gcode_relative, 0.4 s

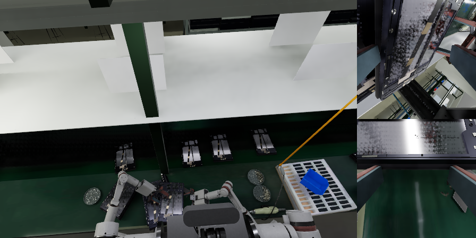R 270 56 78, 8 68 -72, 99 -11 1, 78. L 288 185 115, -31 -72 -62, 22 -69 69, 78. Camera -70 75 1355, 63 -2 -78, -6 -100 -3

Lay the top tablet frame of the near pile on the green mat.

T1 G91 G1 X1.9 Y-20.5 Z-1.6 A0.7 B0.1 C-2.1 S78.2
T2 G91 G1 X7.4 Y-22.2 Z-1.1 A-0.1 B-0.2 C-0.1 S78.2
